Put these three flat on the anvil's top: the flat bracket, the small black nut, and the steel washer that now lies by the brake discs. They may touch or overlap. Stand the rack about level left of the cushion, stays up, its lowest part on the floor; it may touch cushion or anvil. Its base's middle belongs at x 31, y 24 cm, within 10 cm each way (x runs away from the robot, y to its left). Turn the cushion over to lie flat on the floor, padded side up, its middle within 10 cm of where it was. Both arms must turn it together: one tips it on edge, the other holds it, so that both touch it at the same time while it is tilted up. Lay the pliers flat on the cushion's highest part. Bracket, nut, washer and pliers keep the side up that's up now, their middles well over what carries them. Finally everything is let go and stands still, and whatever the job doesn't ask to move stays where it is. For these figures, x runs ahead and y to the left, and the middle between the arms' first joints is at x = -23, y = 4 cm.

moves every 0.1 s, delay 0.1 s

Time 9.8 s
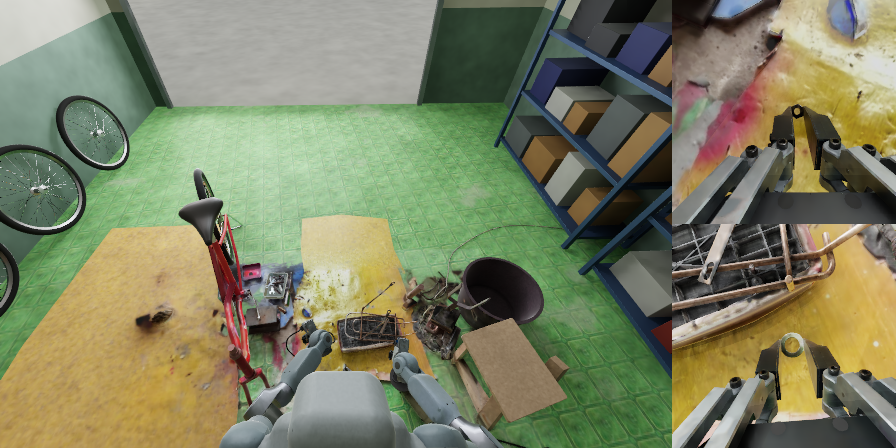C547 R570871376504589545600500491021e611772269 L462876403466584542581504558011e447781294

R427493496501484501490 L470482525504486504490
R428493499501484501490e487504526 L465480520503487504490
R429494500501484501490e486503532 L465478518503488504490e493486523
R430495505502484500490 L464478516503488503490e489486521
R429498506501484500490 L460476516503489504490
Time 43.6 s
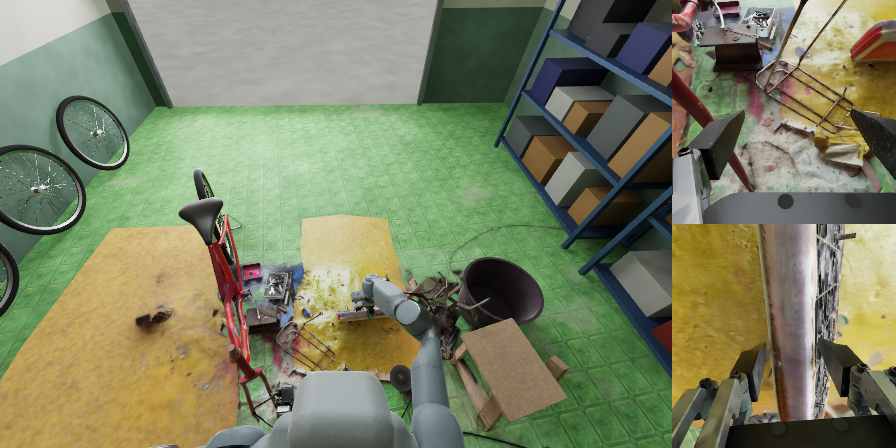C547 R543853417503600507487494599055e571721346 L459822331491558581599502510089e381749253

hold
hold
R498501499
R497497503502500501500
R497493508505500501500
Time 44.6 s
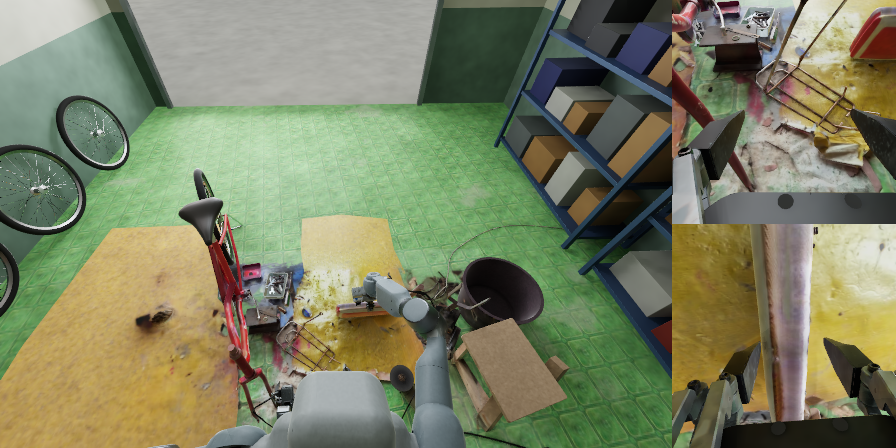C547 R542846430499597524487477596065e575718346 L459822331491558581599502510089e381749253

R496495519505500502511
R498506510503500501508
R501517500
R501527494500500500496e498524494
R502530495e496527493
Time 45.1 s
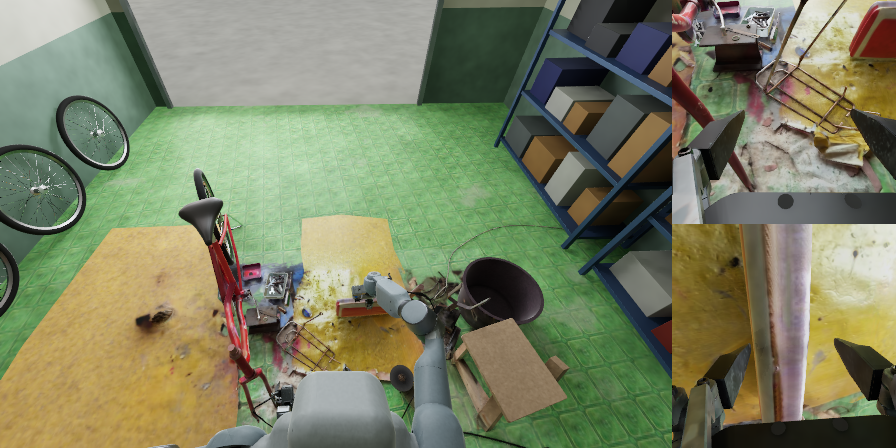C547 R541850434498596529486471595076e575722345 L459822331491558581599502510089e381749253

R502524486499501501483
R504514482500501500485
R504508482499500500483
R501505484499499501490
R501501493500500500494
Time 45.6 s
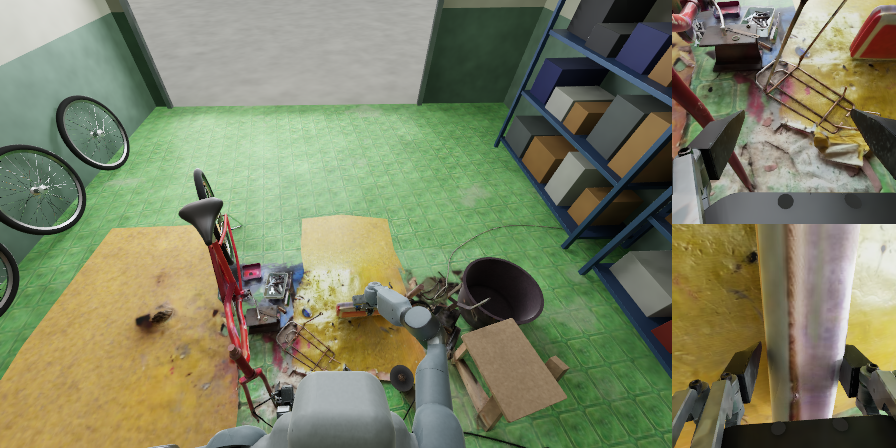C547 R541858427497596528487472595054e578727344 L459822331491558581599502510089e381749253

R502500498
R500498501500500500460
R500499501500500500460
R500499501500500500460
R500499501500500500460e503503498
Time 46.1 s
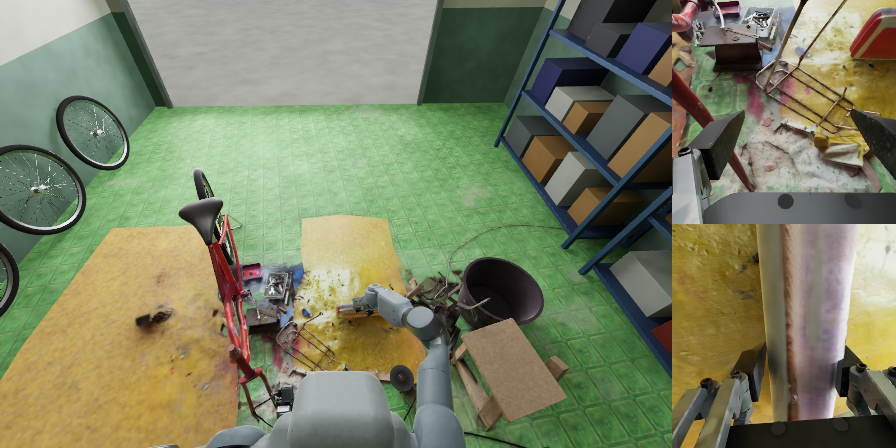C547 R541858426497596528488472595048e579727343 L459822331491558581599502510089e381749253

R500499501500500500460e503503498
hold
R502499501
R502499501
R502499501
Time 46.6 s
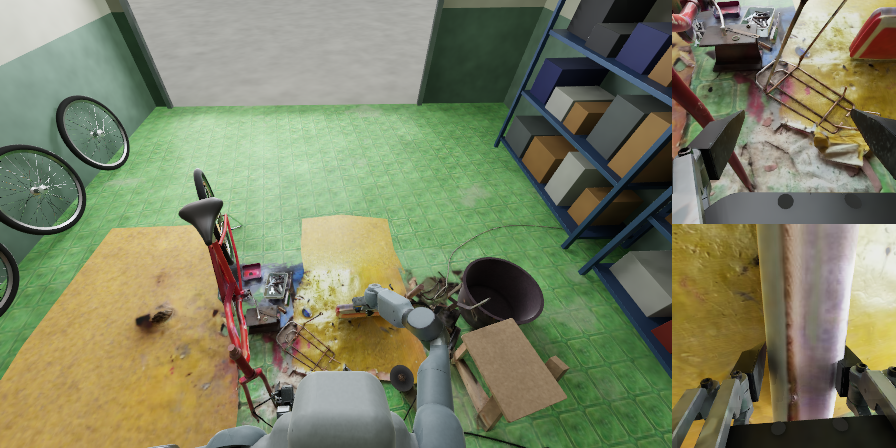C547 R542858426497596528488472595048e580728343 L459822331491558581599502510089e381749253

hold
hold
hold
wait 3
R501497499 L507502505500504501500
R501494498 L515505509500508502500
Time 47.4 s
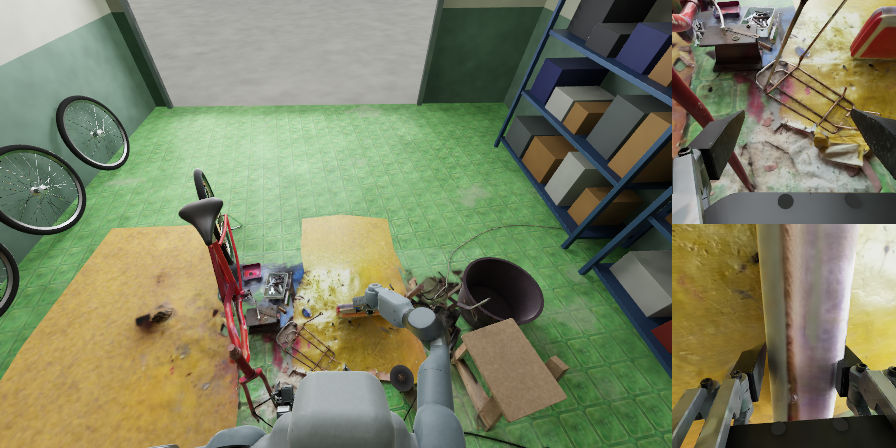C547 R542858426497596528488472595048e582726343 L460822331492558581600503508089e382749255

R505490490499496500490 L529510520500516503500
R508488481499492499490 L540514527499522504500
R513492468497489499490 L544515534499525506500e506510516
R514496459496487499490 L547516536500527506500e508512519
R516498455496486499490e536486489 L545516538500526505500
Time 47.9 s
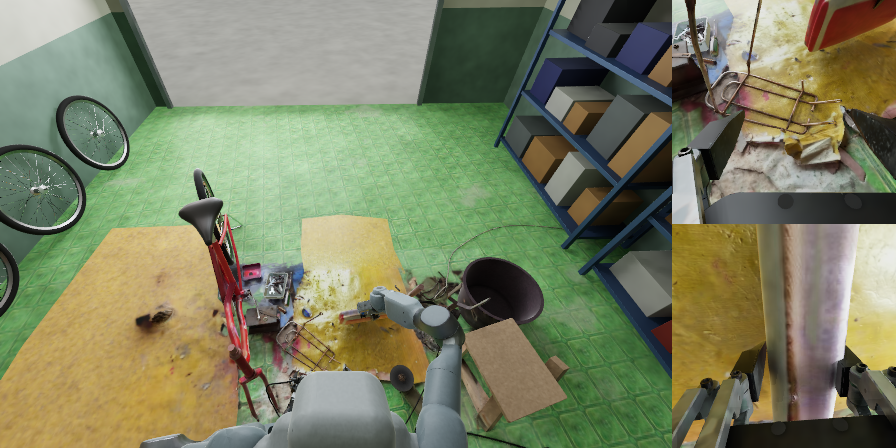C547 R547854414495597524474476594048e592720341 L482830342521560577594509467089e384753263

R516498455497486499490e535488487 L544516539500526506500
R512498456496488500490 L546515539500526506494
R510499458496487500490 L546515539501527506494
R508502471498491500490 L545516539501526506500
R506506482498495500490 L543518539500525507500e527510549
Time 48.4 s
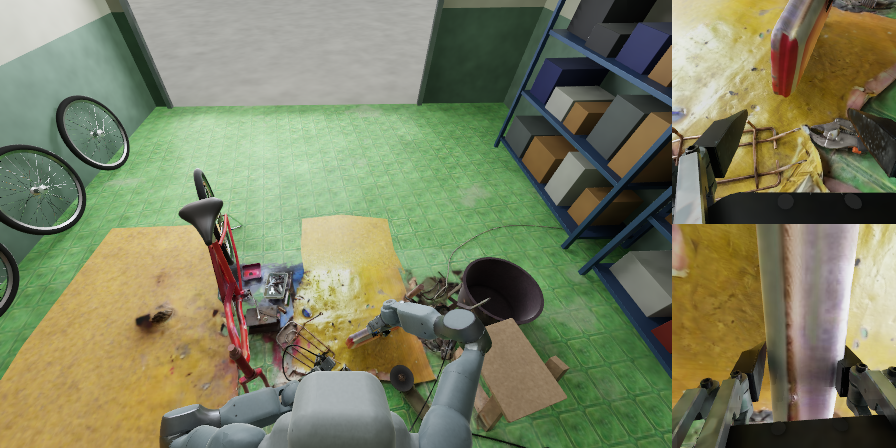C547 R555855393493598517455482587048e605715336 L508839358550565557565516425084e393759281

R501506492499497500490 L538520536500519505500e531512543
R500506497 L531523535501512503500
R500504499 L523527527500505503500
L518527523
L514523516
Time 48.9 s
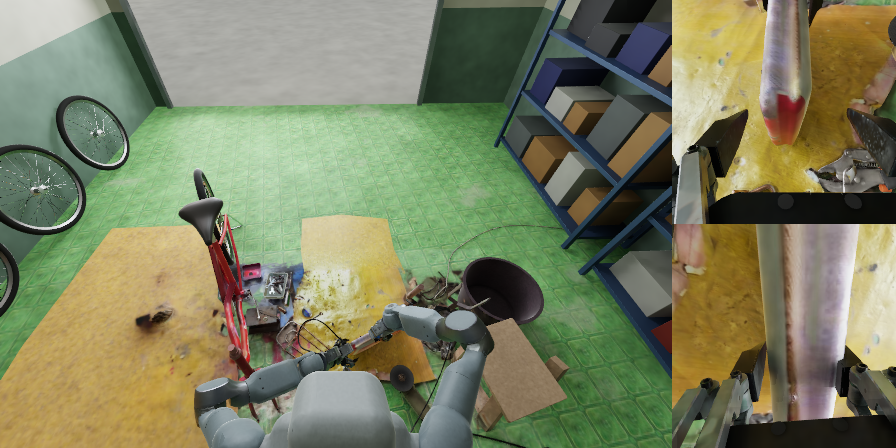C547 R555857391492598516452482586048e606715335 L526850372558567546547519414084e407764298

L510518513
L505511509
L503506506
L500503503
hold
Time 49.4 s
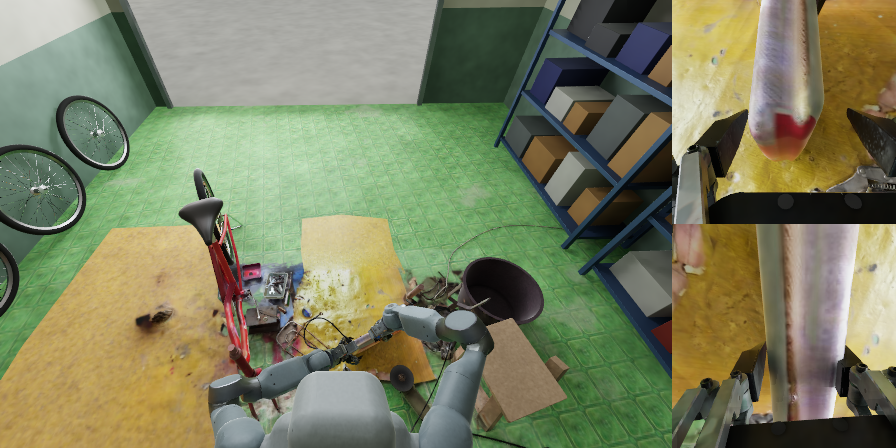C547 R555857391492598516452482586048e606715335 L529855376557568546547519414084e414767301

L500499501501501500460
L500499501501501500460
L499500501500500500460
L499500501500500500460
L500500500500500500460
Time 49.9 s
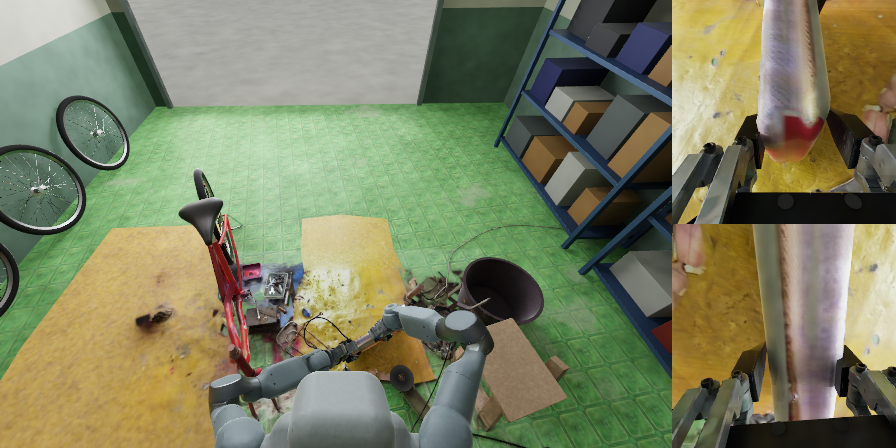C547 R555857391492598516452482586048e606715335 L530855376557568546547519414048e414767301

L500500500500500500460
L500500500500500500533
L500500500500500500533
L500500500500500500529
L500500500500500500511
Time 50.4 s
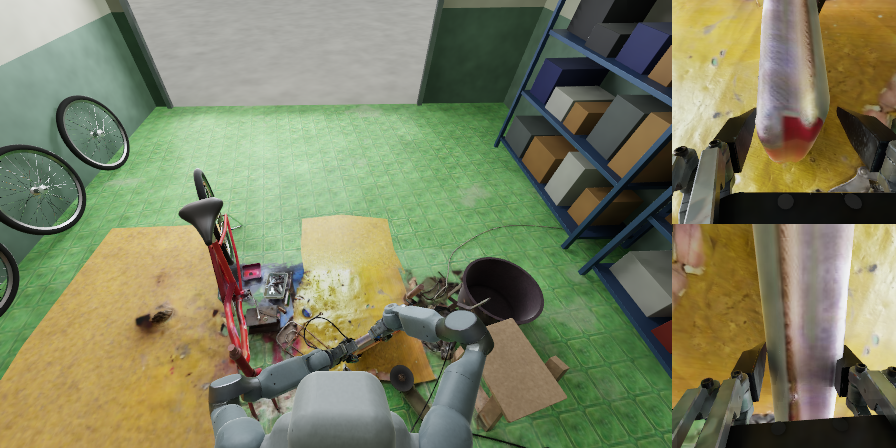C547 R555857391492598516452482586048e606715335 L530855376557568546547519414078e414767301

hold
hold
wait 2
L496495497
L492490494
L484479486
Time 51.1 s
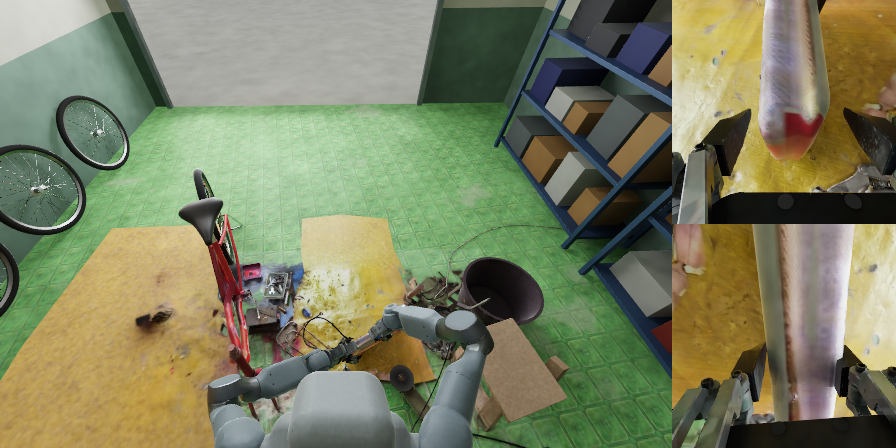C547 R555857391492598516452482586048e606715335 L527854375557568546547520414079e410765299

L479471479
R500499500 L475467474500499498500
R500498500 L475465471500497498500
R500490500 L468470468500489497500
R500483500 L463474466501482495500
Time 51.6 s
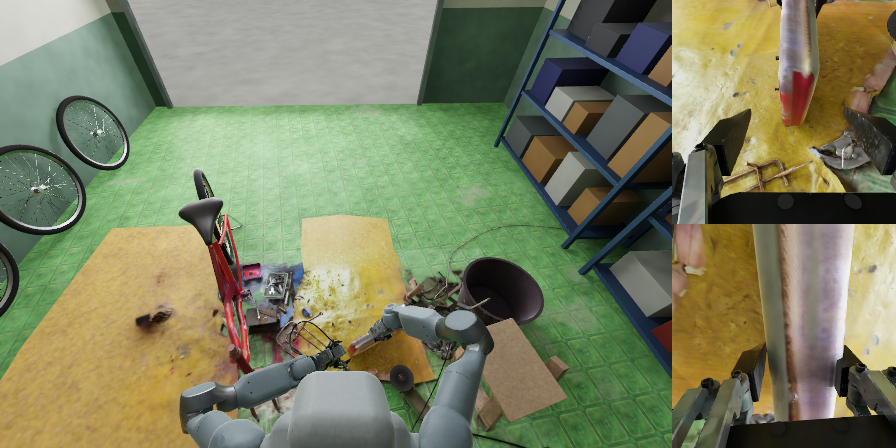C547 R555855391492598516452483586048e606713335 L511839366553566553555520419079e395758288

R499477503500497500490 L458481459500476493500
R498474504499493499490 L455482459500472492500
R496478507498485496490 L455484458500471493500
R494483510497478494490 L454485459500471493500e492494447
R492488512496473494490 L454485459500471492510e495493450
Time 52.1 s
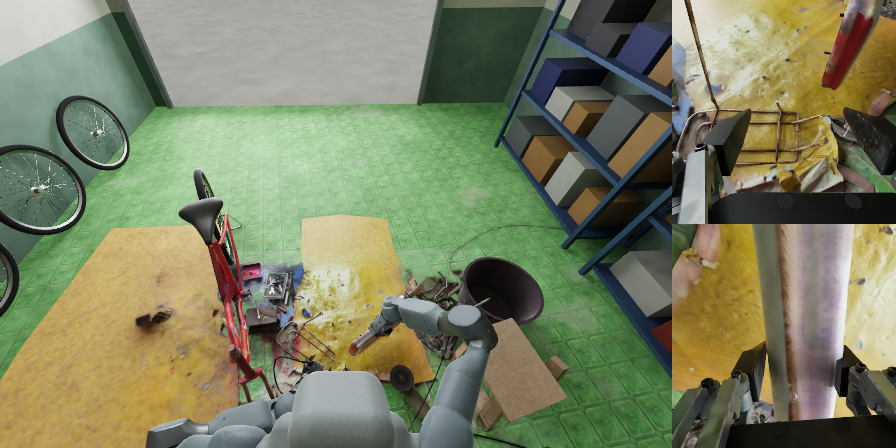C547 R552845392494599510434488574048e604707337 L485829349527560576589514458079e385754264

R496490515497472494490e478497511 L451486460500471493510
R498494514498472495490e482501508 L453486462500472494507
R496497511499472497490 L456486464500473494500
R495500508499471498490 L469490473500481495500
R497501508499471497490 L481494482500488496500e503497479
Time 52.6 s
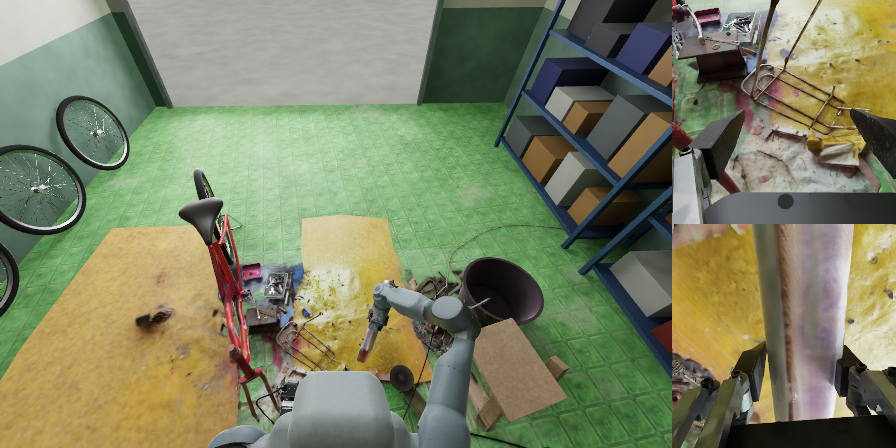C547 R548842397497600503404496529048e593705343 L461823333494558581600504505089e383751247

R498500511499472497490 L490496492500494498500e504499484
R498500510499472497490 L498499497
R503502512502472495490
R505504512503472493490 L502499500
R507505512504473492490
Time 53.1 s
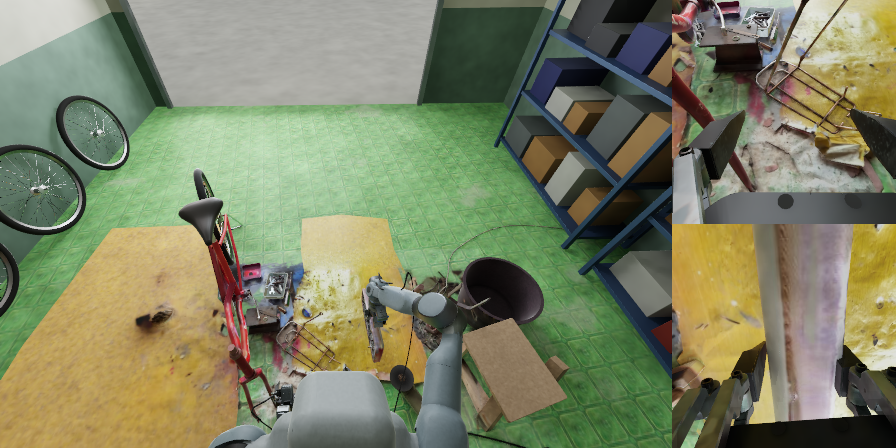C547 R548843402503600504403504475048e584705346 L458822331491558581599502510089e384750242

R507506513505473491490
R510506512505473490490 Le503502492
R508506511505473491490 Le504502491
R508507511506473491490e480490503
R509507509507473490490e480490503
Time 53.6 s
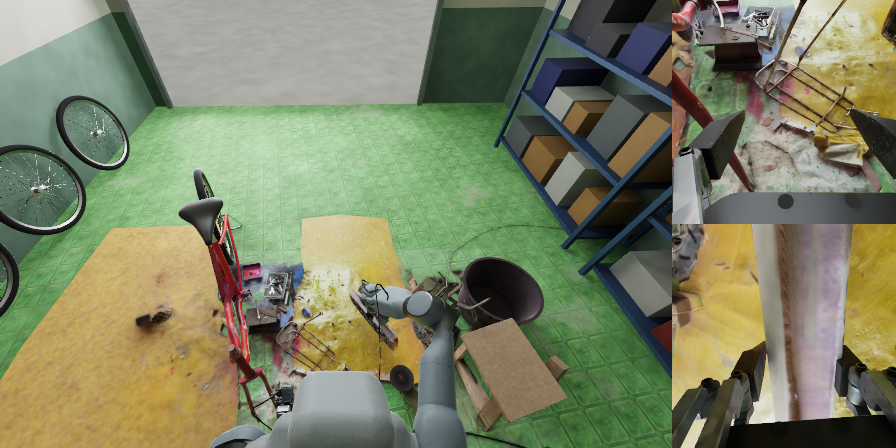C547 R551846409513597519429523433048e577704348 L459822331491558581599502510089e384750241

R507509500510476489490
R505511492512480490490
R498516480514482491490
R496519474516483491490
R496522469515485491490e506535497 Le503501493
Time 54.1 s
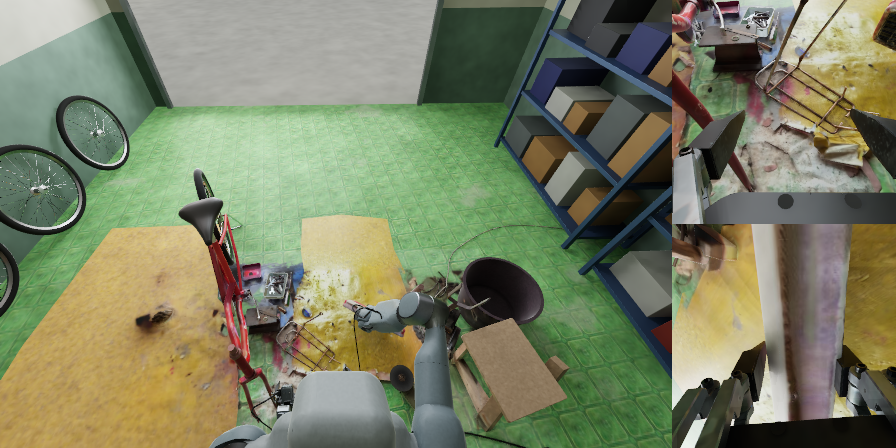C547 R552850408519585550463553423048e572707348 L459822331491558581599502510089e384750240

R496522470515487492490e508545494 Le503501492
R496523473515493494490
R496524475515497495490
R496523479515499495490e498560483
R499522483515500495490e502562477
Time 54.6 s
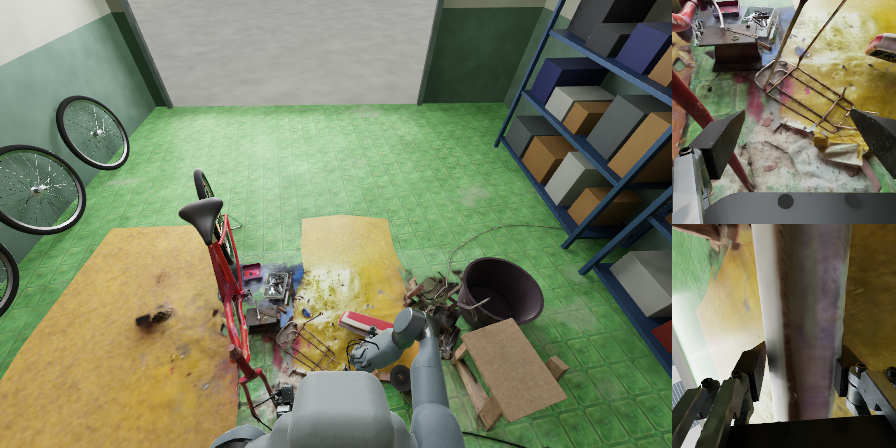C547 R548860398521564574481577439048e570728344 L459822331491558581599502510089e385750239

R501519486511501497490
R501514489508500497490
R498509494505499498514
R499511494e508520487
R500514494501500500518e511522486 Le503501494
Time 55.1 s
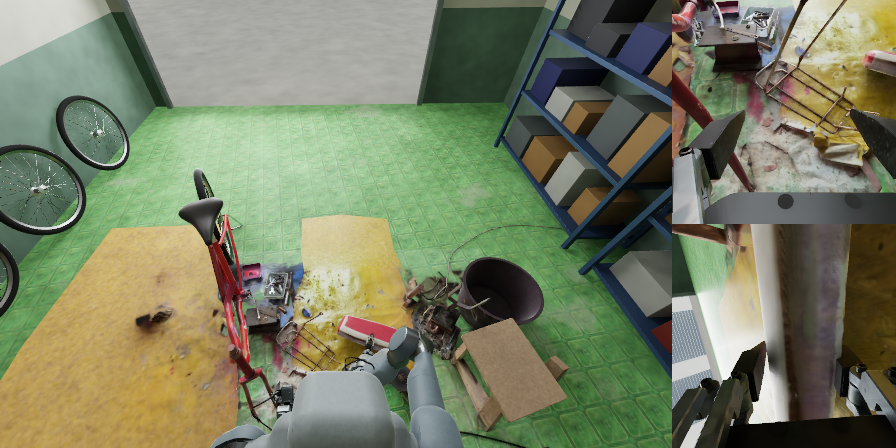C547 R546866393522554581485584449057e569746337 L459822331491558581599502510089e385750238

R504519490500502500511 Le503501493
R503519495500500499516
R502518501500500499512
R502514500500500499514e503516488
R501511496501500500509e507515488
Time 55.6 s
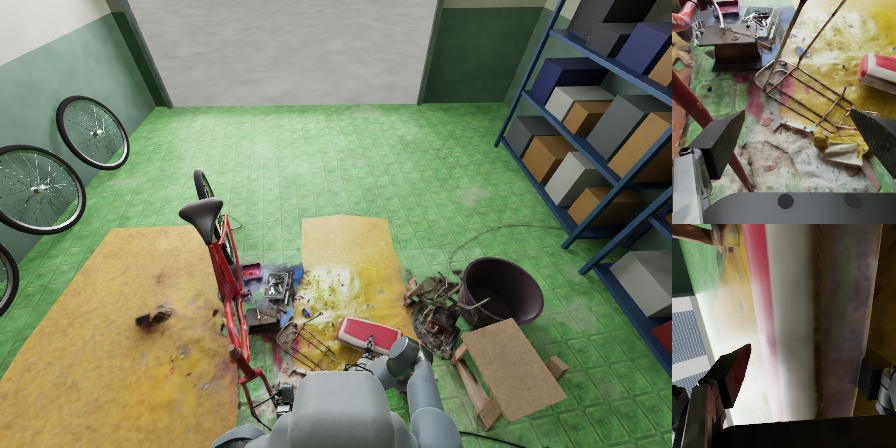C547 R546874392523554581484584449079e570753332 L459822331491558581599502510089e386750237

R501508484500501500505
R497504476
R495499471
R495496469e512508492
R496496476e513507492
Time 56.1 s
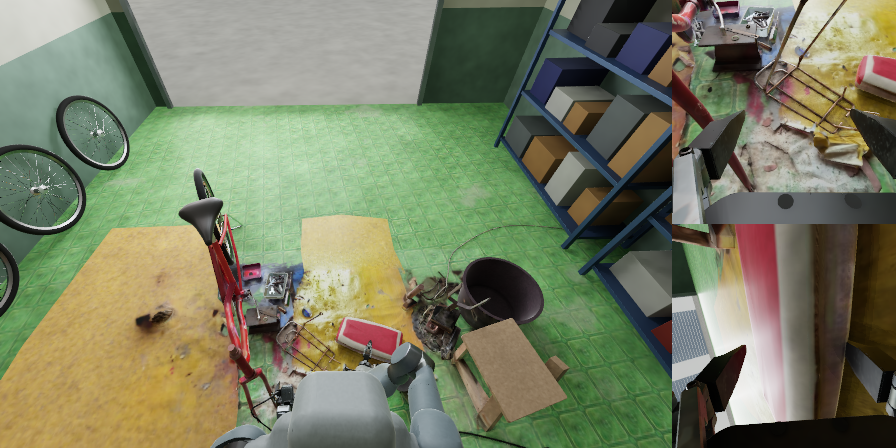C547 R544874382523553582484585450084e572758328 L459822331491558581599502510089e386750237

R497498482
R499500490
R501502494
R503502496
R503502496
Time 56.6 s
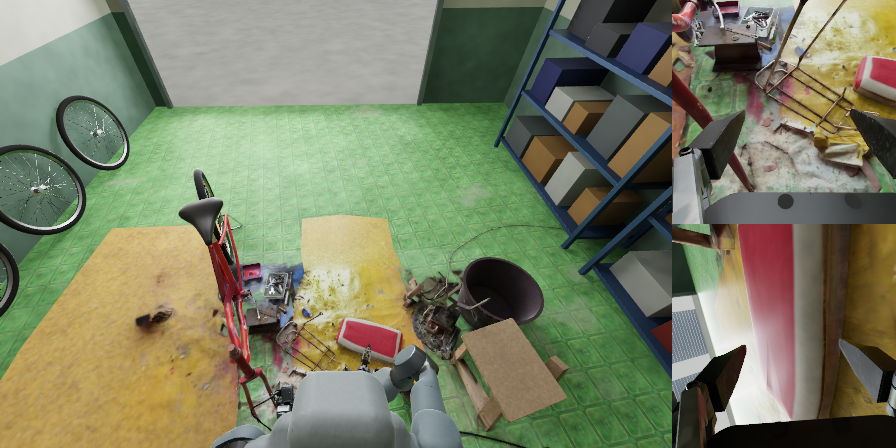C547 R543873378523553581484585449084e574759326 L459822331491558581599502510089e386750237

R502502497
R501501499
hold
hold
R500493498497500501500
R500486497494500502500
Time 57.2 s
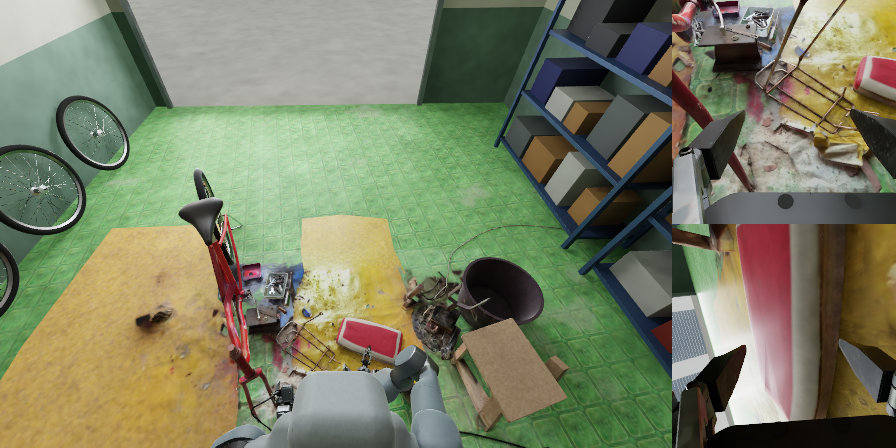C547 R544873377523555580484583447084e577756328 L459822331491558581599502510089e386750237

R496473495488501505500
R493464491483502507500
R486472484481508511500
R482487475480514514500e510465516
R480501466479518516500e504477511
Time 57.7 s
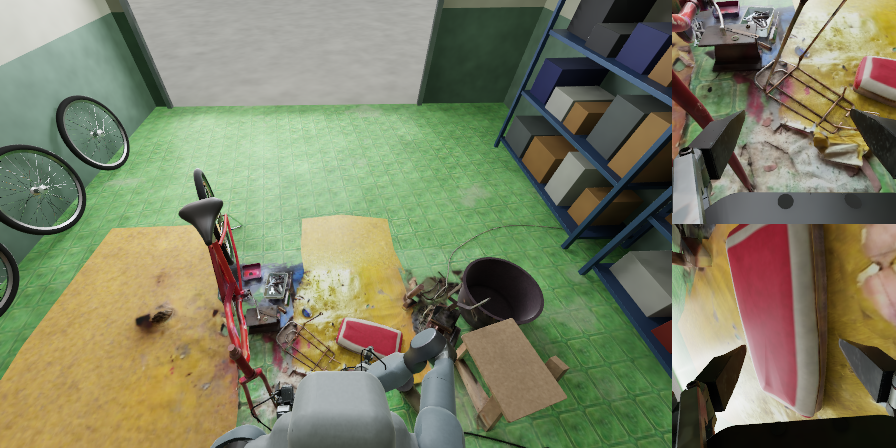C547 R541864367522580556464560428084e588742334 L459822331491558581599502510089e386750237

R481507467481520516500
R482512465480523516500
R482514464480523516500
R483513467481522515500e512500495
R485514467481521514500e512500495
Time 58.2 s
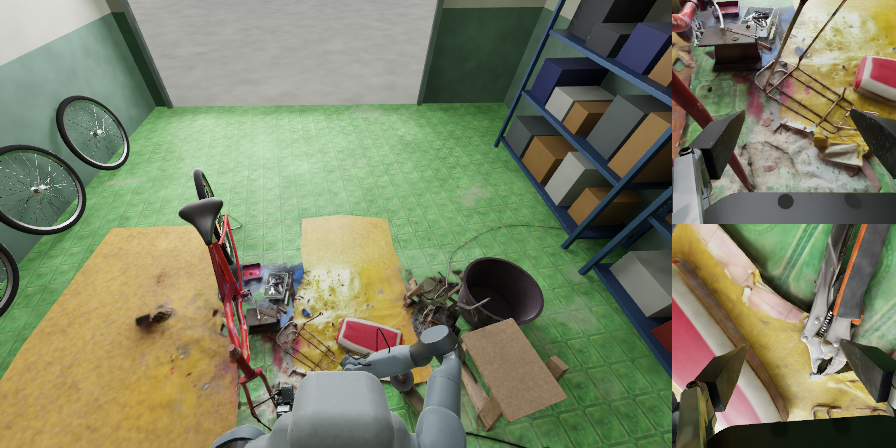C547 R531871345509599514424516437084e593738334 L459822331491558581599502510089e386750237

R490509480488515510494
R495506489493511506494
R496503493496505503495
R498501500
R499500502
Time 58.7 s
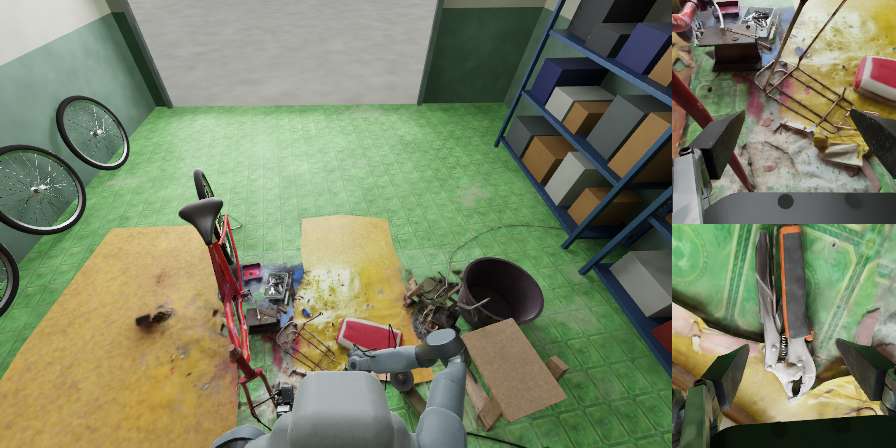C547 R528874339500600500414500448078e596740332 L459822331491558581599502510089e386750237

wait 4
R500504499
R501508498
R503517496
R504523495
R505524495
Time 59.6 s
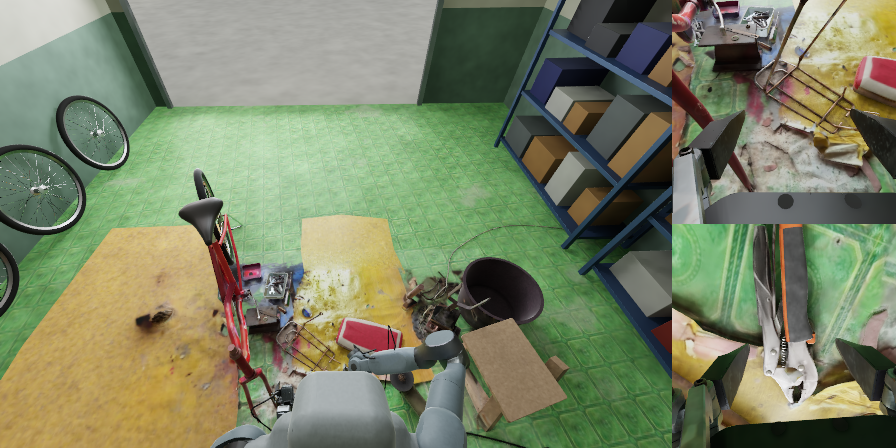C547 R528879338499600501414499448078e595742331 L459822331491558581599502510089e386750237

R504521496
R503516498e492503502
R501512499e492501503
R501507501
R501505502
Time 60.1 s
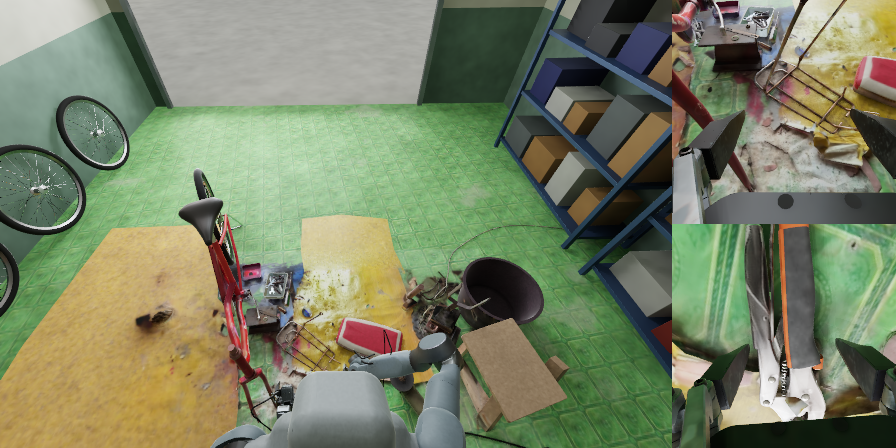C547 R529887337499600501414500449078e592745331 L459822331491558581599502510089e386750237

R500503499
hold
R500500500500500501460
R500500500500500501460
R501500500500500500460
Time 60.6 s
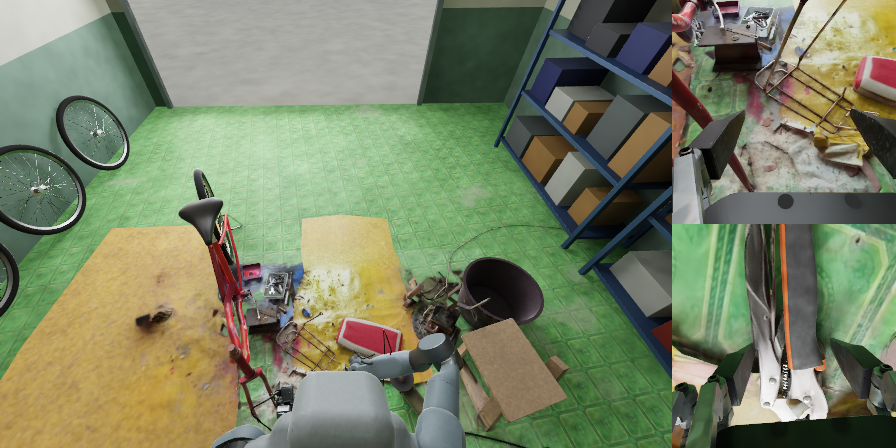C547 R529887337499600500414499449059e592745331 L459822331491558581599502510089e386750237

R500500500500500500460
R500500500500500500460
R500500500500500500460
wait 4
R500494500
R500489500
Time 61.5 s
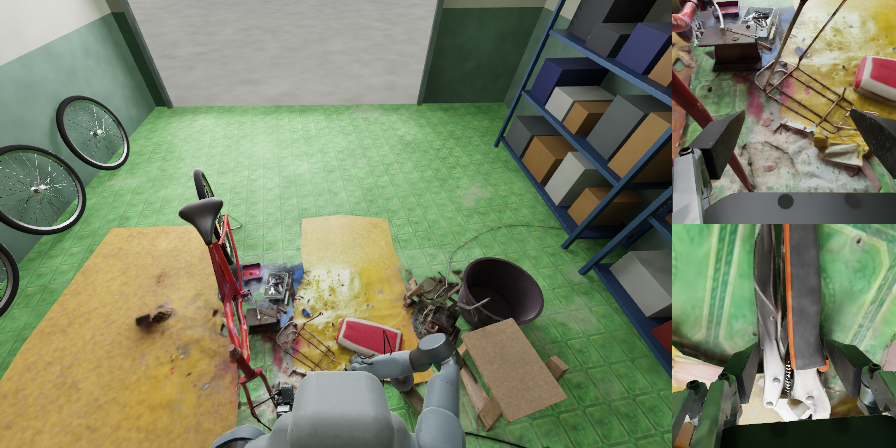C547 R530887337499600500414499449059e593744331 L459822331491558581599502510089e386750237

R499476501
R497466502
R496462507501498501490
R495462510501497501490
R498469525500492501490
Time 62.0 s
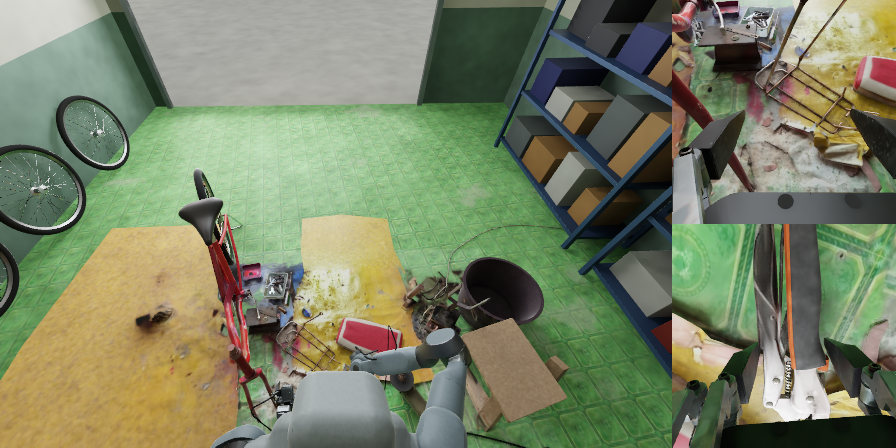C547 R531873338500600500415500447059e596736334 L459822331491558581599502510089e386750237

R499476539500487501490
R505485556502484501490e484466520
R507490562502482500490e476466522
R513494565502481499490
R515496565502482499490
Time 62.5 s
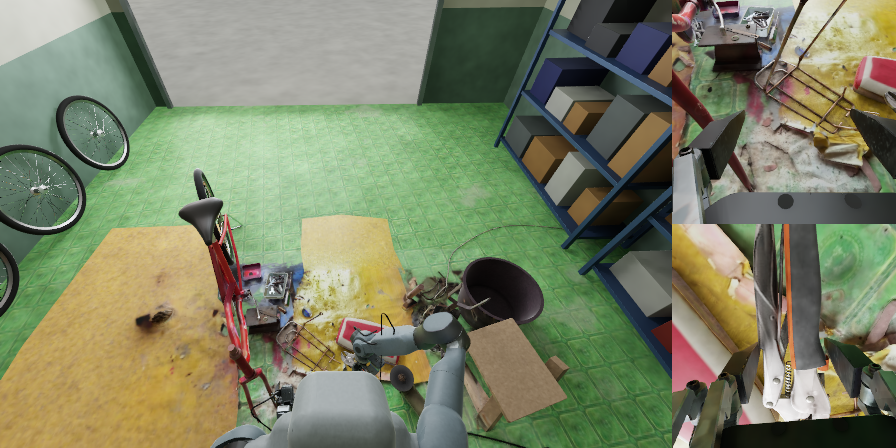C547 R532866360497600499436498423059e590723341 L459822331491558581599502510089e386750237

R518499562501483499490e469479514
R519500563502483499490e464483513
R523501564503483498490
R524503561502484498490
R518509546502488499490
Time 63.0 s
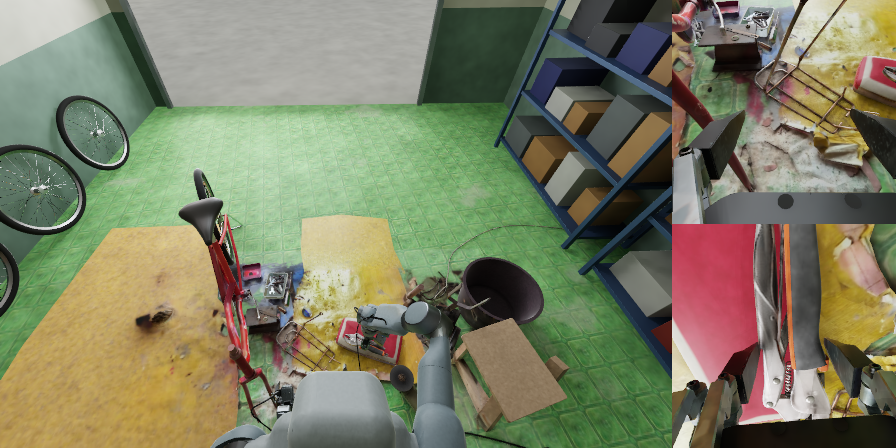C547 R542868388498600498465498406059e577719346 L459822331491558581599502510089e386750237

R513514533502492499490
R507517515500497500490
R502515507
R501510503
R500505502e504510496
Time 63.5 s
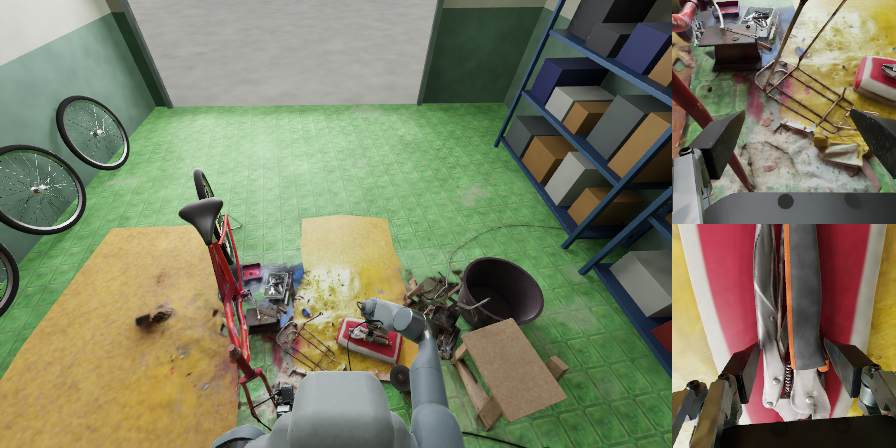C547 R546875395498600499471499404059e570727345 L459822331491558581599502510089e386750237

R499501503e505506497
R498499502
R499499502500500500517
R499499501500500500517
R499499502501500500515
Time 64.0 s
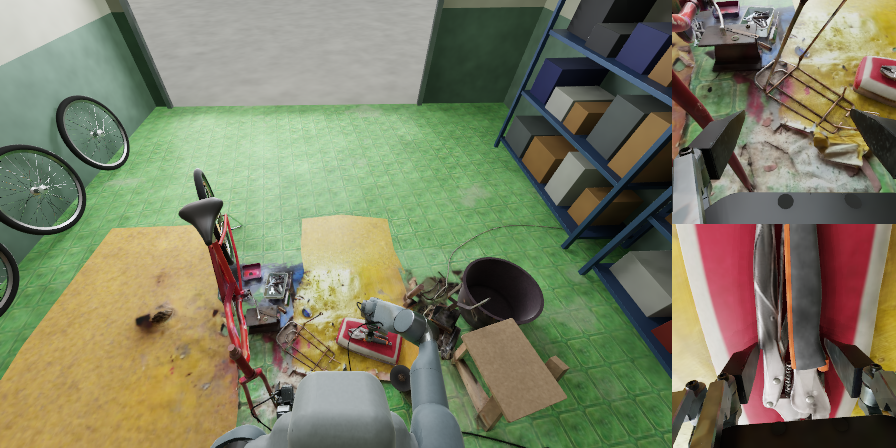C547 R546875396499600499471499404070e571729344 L459822331491558581599502510089e386750237

R500500500500500500505
hold
hold
hold
hold
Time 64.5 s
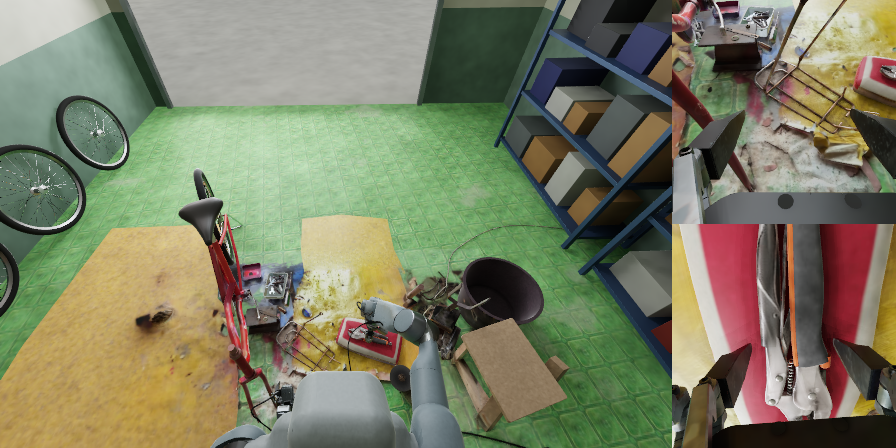C547 R545875396498600499471499404075e571727345 L459822331491558581599502510089e386750237

R500497499
R500493499
R500482501
R499473501
R498465499
R497462496
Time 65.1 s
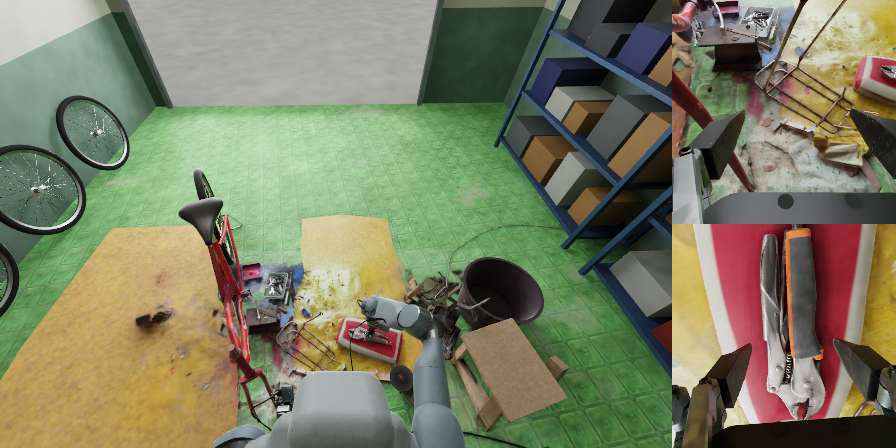C547 R546866395499600499471499404075e575720346 L459822331491558581599502510089e386750237

R497470496e518474501
R496478496e513483500
R496489497
R497495500
hold
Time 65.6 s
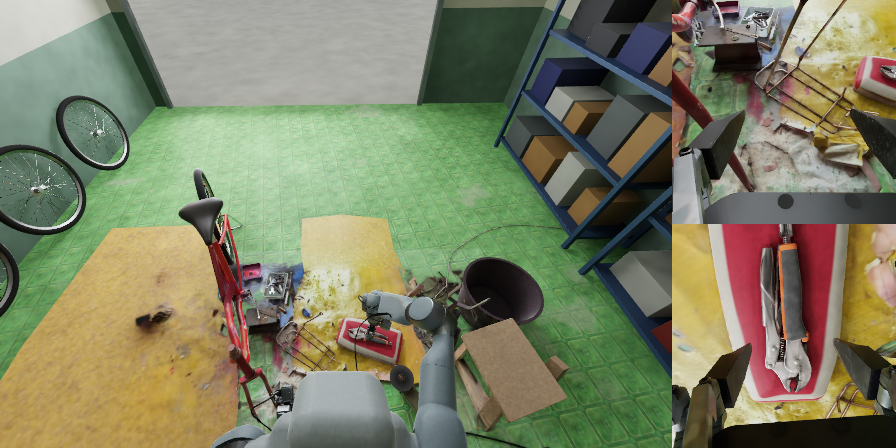C547 R546857394499600499471499404075e580711346 L459822331491558581599502510089e386750237

hold
hold
hold
hold
hold
